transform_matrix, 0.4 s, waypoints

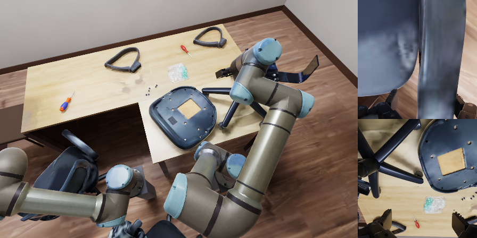R 379 -261 440, 50 9 -86, -20 98 -1, 87. L 16 1034 -91, 0 -1 -100, -75 66 0, 76. Camera -165 -5 1083, 46 -2 -89, -8 -100 -2
right matrix: -0.845 -0.201 0.496 0.379 -0.178 0.980 0.093 -0.261 -0.505 -0.010 -0.863 0.440; gripper: 0.087
left matrix: -0.659 -0.752 -0.003 0.016 -0.752 0.659 -0.010 1.034 0.010 -0.004 -1.000 -0.091; gripper: 0.076

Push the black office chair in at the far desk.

right gripper: 0.088
left matrix: -0.824 -0.567 -0.005 0.150 -0.567 0.824 -0.009 0.998 0.009 -0.005 -1.000 -0.089
